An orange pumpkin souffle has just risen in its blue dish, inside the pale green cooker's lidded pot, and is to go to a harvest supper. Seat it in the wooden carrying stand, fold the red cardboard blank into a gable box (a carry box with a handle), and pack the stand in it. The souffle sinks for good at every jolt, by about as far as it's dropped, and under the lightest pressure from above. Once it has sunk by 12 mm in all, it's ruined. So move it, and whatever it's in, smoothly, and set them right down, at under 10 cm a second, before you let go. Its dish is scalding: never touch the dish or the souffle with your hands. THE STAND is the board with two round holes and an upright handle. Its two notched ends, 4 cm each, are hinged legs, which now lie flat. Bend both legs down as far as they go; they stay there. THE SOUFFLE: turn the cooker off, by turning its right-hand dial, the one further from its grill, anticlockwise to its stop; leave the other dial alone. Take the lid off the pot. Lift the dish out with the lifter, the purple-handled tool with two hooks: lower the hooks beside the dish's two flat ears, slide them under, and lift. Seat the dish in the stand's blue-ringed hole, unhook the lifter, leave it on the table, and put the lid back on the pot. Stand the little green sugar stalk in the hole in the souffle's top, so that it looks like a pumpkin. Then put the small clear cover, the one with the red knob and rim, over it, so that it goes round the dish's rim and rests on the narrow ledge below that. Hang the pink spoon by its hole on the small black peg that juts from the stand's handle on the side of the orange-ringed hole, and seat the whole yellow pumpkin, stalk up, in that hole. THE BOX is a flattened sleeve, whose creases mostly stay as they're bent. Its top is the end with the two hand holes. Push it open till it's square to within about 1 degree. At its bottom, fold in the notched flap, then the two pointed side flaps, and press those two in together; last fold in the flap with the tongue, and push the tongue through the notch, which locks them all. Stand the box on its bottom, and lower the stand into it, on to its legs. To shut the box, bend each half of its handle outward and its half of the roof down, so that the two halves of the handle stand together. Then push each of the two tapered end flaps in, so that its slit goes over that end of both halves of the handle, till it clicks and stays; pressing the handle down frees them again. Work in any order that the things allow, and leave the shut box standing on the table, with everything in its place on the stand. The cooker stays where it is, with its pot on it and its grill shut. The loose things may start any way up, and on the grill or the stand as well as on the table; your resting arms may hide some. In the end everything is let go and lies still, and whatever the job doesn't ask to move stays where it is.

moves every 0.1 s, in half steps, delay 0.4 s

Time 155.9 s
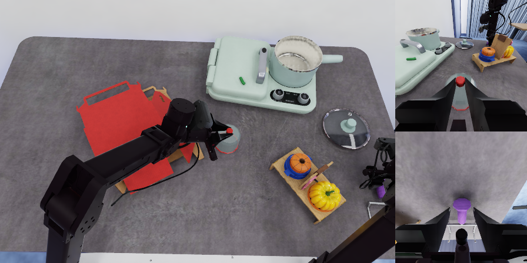C562 R644713320499598481600500495054 L530687353588540525527501404019

R498474498510500501500
R500450500522500499500
R500434508534500496500
R497434518540500494500
R486456537542504494500
R481474551542508492500
R481484561543512490500
R483482565543512488500
